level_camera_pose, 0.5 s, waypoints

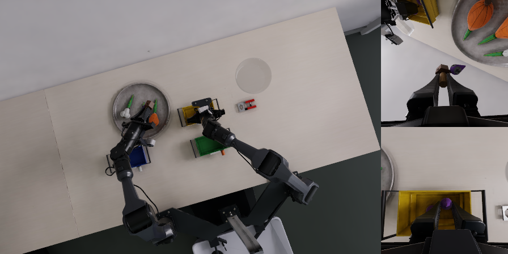R 63 1434 128, -10 91 40, 97 0 24, 26. L -179 1297 112, 36 46 81, -81 59 3, 15. Camera 1481, 0 100 4, 100 0 0
R516859282490591540597500524026 L455824278536546581419559503015

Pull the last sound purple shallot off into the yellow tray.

R516860283491591540598500522036 L455824278536546581419559503000
